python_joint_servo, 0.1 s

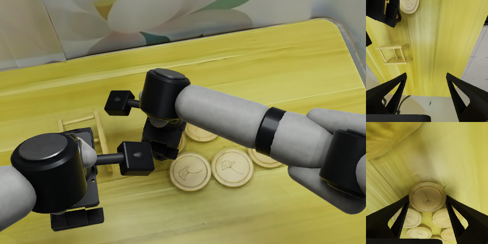R joints -34 -3 -55 -68 -13 72 -44, 463 50 14, 4 8 -100, 91 -41 0, 78. L joints -55 73 -74 -140 -8 58 -57, 317 194 173, 4 3 -100, -100 -2 -4, 89. Camera 30 92 868, 47 -8 -88, -17 -98 0
right.servo_j([-0.588, -0.055, -0.966, -1.184, -0.225, 1.257, -0.767])
right.gripper.move(0.078)
left.servo_j([-0.955, 1.276, -1.295, -2.448, -0.132, 1.014, -0.994])
left.gripper.move(0.089)

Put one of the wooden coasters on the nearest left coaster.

right.servo_j([-0.607, -0.053, -0.974, -1.203, -0.216, 1.281, -0.780])
right.gripper.move(0.062)
